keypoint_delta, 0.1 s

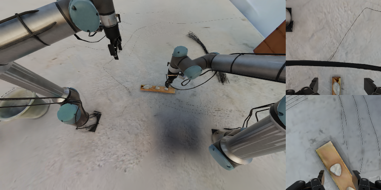R 199 643 466, 1 100 0, -62 0 -78, 57. L -165 384 520, 0 100 0, 13 0 99, 87. Camera 747, -3 87 50, 100 3 0

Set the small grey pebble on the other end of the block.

R522431474497501497502501504 L500500500501500505500500496
